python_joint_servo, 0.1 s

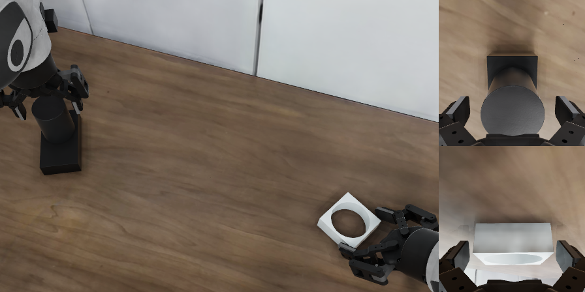R joints 26 15 -31 -144 96 129 -13, 492 -180 26, 38 67 -64, -87 50 0, 85. L joints 18 9 -4 -130 1 139 -58, 516 374 89, 0 0 -100, 44 -90 0, 85. Camera 110 -61 833, 49 16 -86, 31 -95 0
right.servo_j([0.449, 0.264, -0.541, -2.505, 1.682, 2.252, -0.227])
right.gripper.move(0.085)
left.servo_j([0.307, 0.150, -0.069, -2.277, 0.014, 2.424, -1.009])
left.gripper.move(0.085)

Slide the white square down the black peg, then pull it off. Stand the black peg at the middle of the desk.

right.servo_j([0.450, 0.280, -0.534, -2.498, 1.698, 2.250, -0.235])
left.servo_j([0.306, 0.159, -0.068, -2.280, 0.016, 2.437, -1.011])
